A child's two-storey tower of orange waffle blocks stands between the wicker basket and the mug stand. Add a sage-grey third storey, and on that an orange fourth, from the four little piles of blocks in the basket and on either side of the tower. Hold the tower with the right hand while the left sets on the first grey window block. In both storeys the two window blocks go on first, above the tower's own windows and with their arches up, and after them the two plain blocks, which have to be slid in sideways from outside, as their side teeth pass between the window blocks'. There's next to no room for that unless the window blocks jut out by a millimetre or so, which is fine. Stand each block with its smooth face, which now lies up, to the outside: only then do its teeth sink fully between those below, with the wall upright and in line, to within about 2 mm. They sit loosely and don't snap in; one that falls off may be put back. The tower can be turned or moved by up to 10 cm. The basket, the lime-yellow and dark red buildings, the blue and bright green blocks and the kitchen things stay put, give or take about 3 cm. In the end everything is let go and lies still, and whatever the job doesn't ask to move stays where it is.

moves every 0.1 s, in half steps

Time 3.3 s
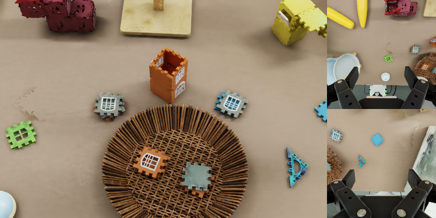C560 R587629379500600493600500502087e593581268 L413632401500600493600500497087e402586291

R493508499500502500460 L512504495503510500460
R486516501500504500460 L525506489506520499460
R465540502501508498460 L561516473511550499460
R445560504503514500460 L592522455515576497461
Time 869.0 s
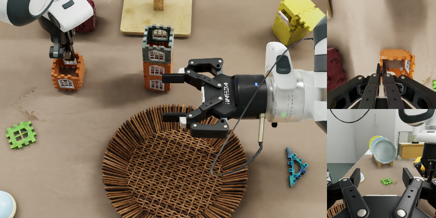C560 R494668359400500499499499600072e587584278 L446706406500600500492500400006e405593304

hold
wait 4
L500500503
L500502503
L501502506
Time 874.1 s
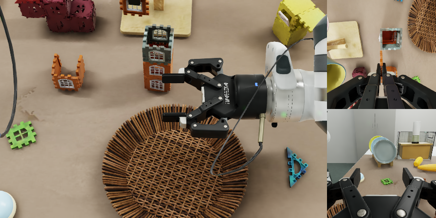C560 R494668359400500499499499600072e587584278 L484663405498600499487499401006e418598307

L576502506
L560506506
L539510506
L526514506
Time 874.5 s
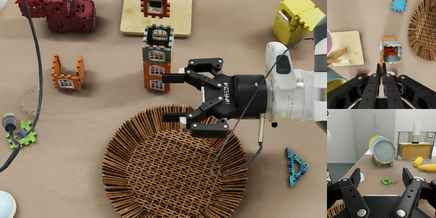C560 R494668359400500499499499600072e587584278 L492665405498600499487499401006e422602310

L515512504
L509510505
L509504505
L509500505
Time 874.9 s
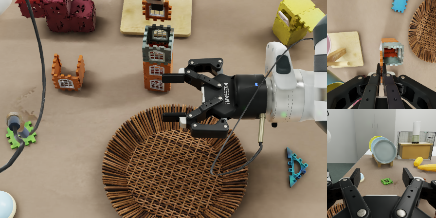C560 R494668359400500499499499600072e587584278 L493667405498600498487498401006e423603311

L509498505
L509498505
L509498505
L507498504
L507500504
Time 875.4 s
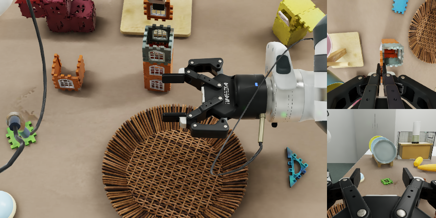C560 R494668359400500499499499600072e587584278 L494666405499600499488498401006e423603311

L505500504
L502500504
hold
hold
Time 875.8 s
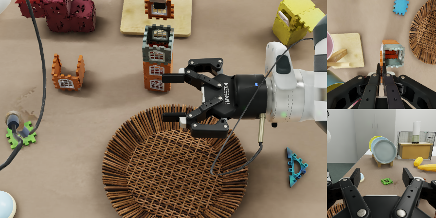C560 R494668359400500499499499600072e587584278 L494666406500600499489499401006e422603311

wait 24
L498500499
L498502499
L498504499
L498504499
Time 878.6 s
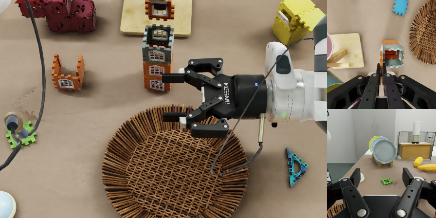C560 R494668359400500499499499600072e587584278 L494666405500600499488499401006e422603311

L497504497
L497502497
L497502497
L497502497
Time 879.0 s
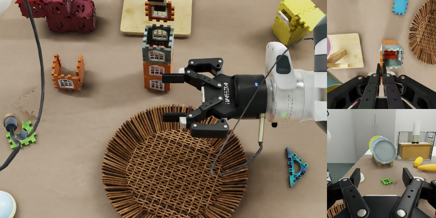C560 R494668359400500499499499600072e587584278 L494667405499600499488499401006e422602311

L498502496
L498502496
L498502496
L498502496
